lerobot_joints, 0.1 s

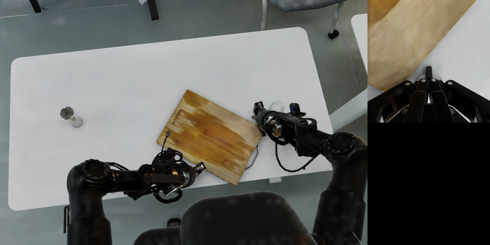R joints 61 -24 -22 58 25 -13 -13, 444 -264 15, 41 7 -91, 89 17 41, 0. L joints -60 1 19 -80 14 21 29, 259 -14 14, 15 -35 -92, 36 -85 38, 0. Camera 98 48 1206, 29 -3 -96, -11 -99 0
{"right_j1.pos": 61.2, "right_j2.pos": -24.4, "right_j3.pos": -22.2, "right_j4.pos": 58.5, "right_j5.pos": 24.5, "right_j6.pos": -13.0, "right_j7.pos": -13.2, "right_grip.pos": 0, "left_j1.pos": -59.9, "left_j2.pos": 1.3, "left_j3.pos": 18.8, "left_j4.pos": -80.2, "left_j5.pos": 13.8, "left_j6.pos": 20.7, "left_j7.pos": 28.6, "left_grip.pos": 0}

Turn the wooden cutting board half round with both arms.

{"right_j1.pos": 62.0, "right_j2.pos": -26.1, "right_j3.pos": -22.2, "right_j4.pos": 62.4, "right_j5.pos": 24.5, "right_j6.pos": -14.3, "right_j7.pos": -12.9, "right_grip.pos": 0, "left_j1.pos": -60.9, "left_j2.pos": 0.6, "left_j3.pos": 17.8, "left_j4.pos": -78.3, "left_j5.pos": 13.0, "left_j6.pos": 19.0, "left_j7.pos": 29.3, "left_grip.pos": 0}
